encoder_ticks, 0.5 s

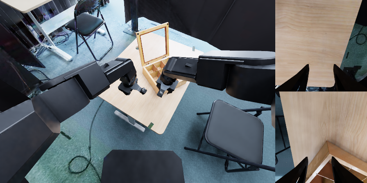R joints -58 11 99 -49 44 56 -26, 584 -119 113, -4 2 -100, 50 87 0, 45. L joints 48 -6 -65 45 -23 -71 -24, 580 92 115, 5 8 -100, -87 48 -1, 45. Torso joints 40. Base. Camera 219 27 735, 50 1 -87, 1 -100 -1
1390,2172,3173,1496,2551,2680,1748,45,2589,1975,1313,2558,1791,1241,1770,45,40,0,0,2048

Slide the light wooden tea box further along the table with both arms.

1390,2172,3173,1496,2551,2680,1748,46,2589,1975,1313,2558,1791,1241,1770,46,40,14,21,2018
